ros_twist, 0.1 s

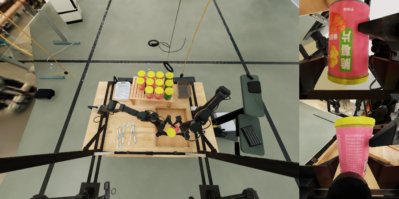R -177 -196 167, -22 79 -58, 91 38 17, 68. L -192 -166 205, -49 -86 -15, 67 -48 56, 79. Camera -287 -8 1014, 40 2 -91, 1 -100 -1

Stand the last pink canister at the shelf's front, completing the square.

right_twist: {linear: {x: 0.000, y: 0.000, z: 0.000}, angular: {x: 0.00, y: 0.00, z: 0.00}}
right_gripper: {position: 0.057}
left_twist: {linear: {x: 0.001, y: -0.003, z: 0.002}, angular: {x: 0.00, y: -0.02, z: -0.03}}
left_gripper: {position: 0.070}
